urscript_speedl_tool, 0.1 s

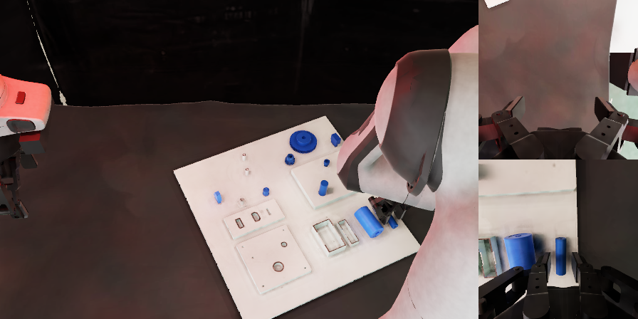R 309 928 547, 0 100 0, 93 0 37, 27. L -324 672 440, 3 100 -3, 9 -3 -100, 85. Camera 961, 0 81 59, 100 0 0

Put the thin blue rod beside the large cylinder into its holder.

speedl(in_tool([-0.002, -0.003, 0.003, 0.00, 0.00, 0.00]), a=5) # right
rq_move(173) # right
speedl(in_tool([0.000, 0.000, 0.000, 0.00, 0.00, 0.00]), a=5) # left
rq_move(0) # left
